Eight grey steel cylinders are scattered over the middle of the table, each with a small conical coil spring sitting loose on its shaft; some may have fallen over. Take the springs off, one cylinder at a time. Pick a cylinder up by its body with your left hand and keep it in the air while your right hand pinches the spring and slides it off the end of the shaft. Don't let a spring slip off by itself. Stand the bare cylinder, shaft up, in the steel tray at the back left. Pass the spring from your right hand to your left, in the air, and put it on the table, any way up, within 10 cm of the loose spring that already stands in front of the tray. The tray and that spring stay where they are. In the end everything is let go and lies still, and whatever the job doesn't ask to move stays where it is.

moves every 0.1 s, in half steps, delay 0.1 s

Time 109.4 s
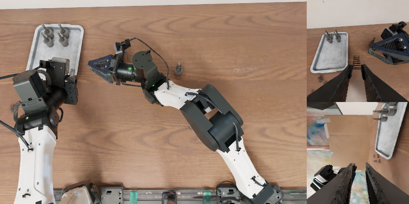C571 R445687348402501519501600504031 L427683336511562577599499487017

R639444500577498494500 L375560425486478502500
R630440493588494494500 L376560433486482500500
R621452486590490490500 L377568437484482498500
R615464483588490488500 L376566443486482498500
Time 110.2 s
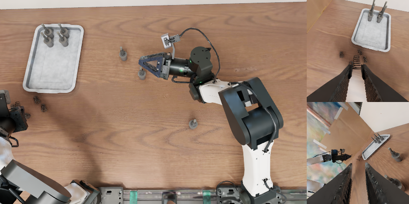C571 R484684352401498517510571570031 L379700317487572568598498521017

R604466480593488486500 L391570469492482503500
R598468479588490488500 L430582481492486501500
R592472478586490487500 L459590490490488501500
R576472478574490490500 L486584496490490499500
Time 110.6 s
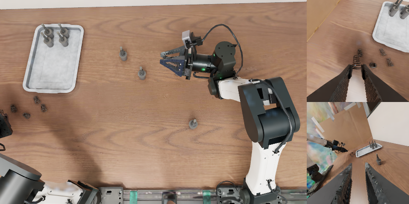C571 R501682353401499513512535593031 L362711315479572566595500530017

R563474478566490491500 L501582494489490494500
R545476478547492494500 L512572487489492492500
R533476480537494495500 L520562487489494490500
R520476483523496497500 L522546485491496491500
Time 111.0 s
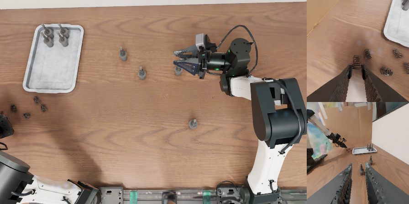C571 R510682352400501509509506599031 L358719316475572565594502534017

R514474484516498498500 L520536487491496493500
R510474485512498500500 L520532487491498493500
R511476489508500501500 L520532487491498493500
R511476489 L520532487493498493500
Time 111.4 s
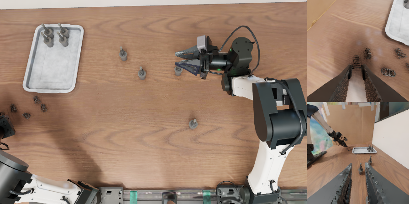C571 R511681351400501508508501600031 L358720316475572564594502534017

R511478491 L520530487493498493500
R509482491 L518526488493498495500
R505488495 L509514493
R503494496 L504506497
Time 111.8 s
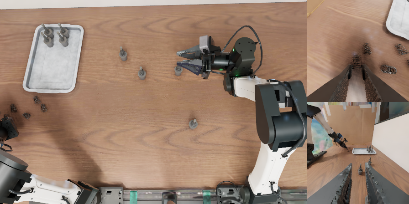C571 R512679350400500508508498600031 L360723314476575562594501535017

L502504498
L502502498
hold
hold
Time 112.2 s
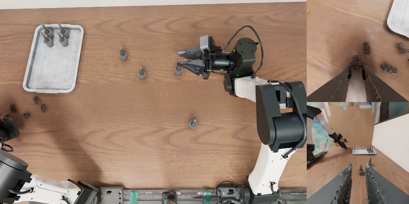C571 R512679350400500508508499600031 L360724314476575561594501535017

hold
L502500500500500500514
L502500500500500500514
L500498500500500500508
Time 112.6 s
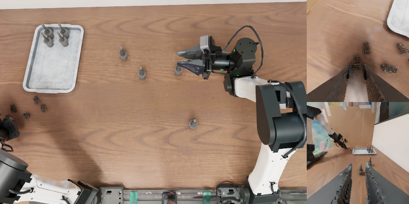C571 R512678350400500508508499600031 L360724314476575561594501535026

hold
L500482500
L500468500502502500500
L503424504508508501500
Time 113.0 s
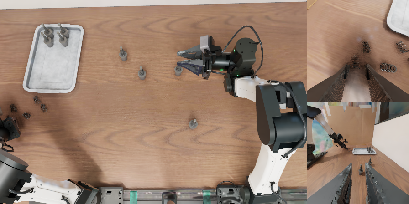C571 R512678350400500508508499600031 L361725313478576560594500535030

L503378508513514506500
L538366531525522511500
L576372550534530519500
L624410551533534510500
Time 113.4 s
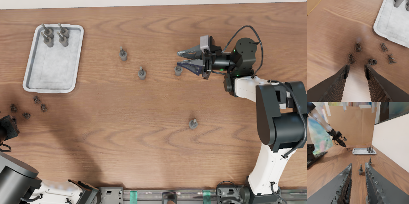C571 R512678350400500508508499600031 L367713314482575563595497530030

L655446551530536502500
L657460547527532497500
L655462545527530497500
L655466545527526496500
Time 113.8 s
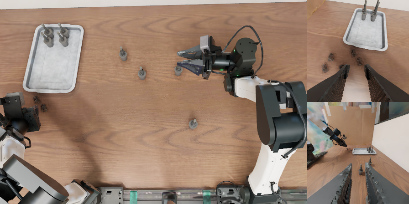C571 R512678350400500508508499600031 L395705323495564576600498509030

L654472541525524493500
L652478538521522493506
L647482536519518492506
L643486535519516494507
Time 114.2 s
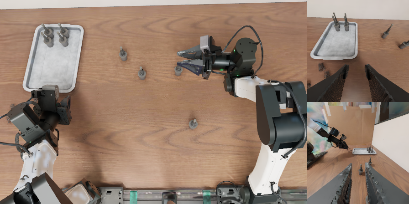C571 R512678350400500508508499600031 L424702331511553584599497488036

L637492534517514492500
L632500536515512494505
L628510539513510494500
L626528541511510495505
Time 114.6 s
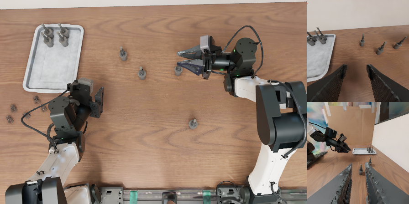C571 R512678350400500508508499600031 L448700337526542587596498473042

L621536544511508495500
L601548546510508497500
L584546552510506497500
L555534554512504500500
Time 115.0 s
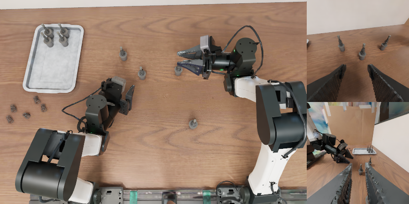C571 R512678350400500508508499600031 L473709343538535585592498460045

L538528547512502500500
L519516537510500499500
L510508530508500499500
L505494525508498499500
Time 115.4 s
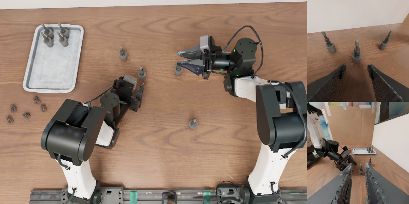C571 R512678350400500508508499600031 L478716347540533585591499458045

L503486521508498499500
L502484518508498499500
L502484518508498499500
L502484518506498501500
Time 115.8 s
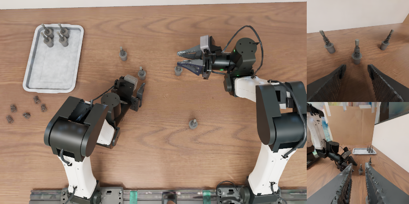C571 R512678350400500508508499600031 L478716348540533585591499458045

L502484518506498501500
L500486512
L499492506
L499494504
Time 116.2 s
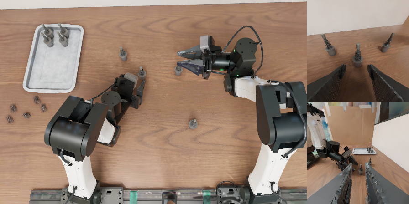C571 R512678350400500508508499600031 L478715350540531586591500459045

L500494502
L500496502
L500496500
L500496500
L500496500
L500496500
L500496500
L500496500
L500496500
L503500504
L505504509
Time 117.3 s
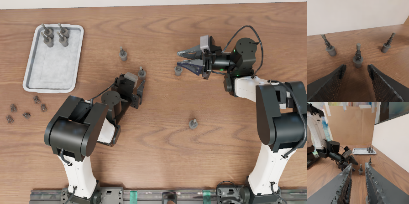C571 R512678350400500508508499600031 L478715350539531587591500459045

L511516522
L516530530
L518546531
L516552528
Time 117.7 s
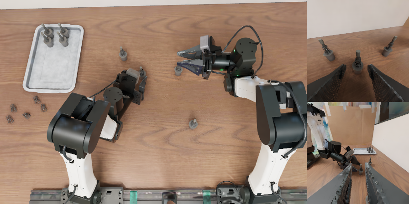C571 R512678350400500508508499600031 L481715355540529587591501458045

L511542522
L506536513
L501528504
L500526500
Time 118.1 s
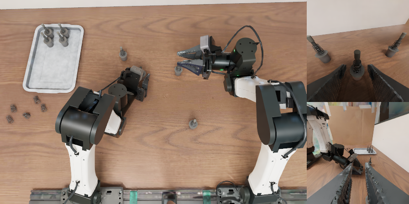C571 R512678350400500508508499600031 L482718358540529587591501458045

L500524498
L500522498
L500522498496500499491
L500518498496500499491
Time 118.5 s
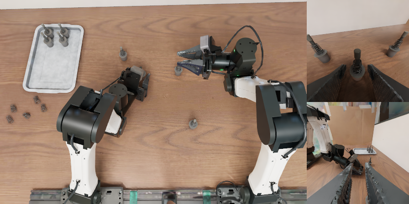C571 R512678350400500508508499600031 L482719358540530587591501458043

L500510498498500498482
L500504500500500498482
L500502500500500498482
L500504500498500500483
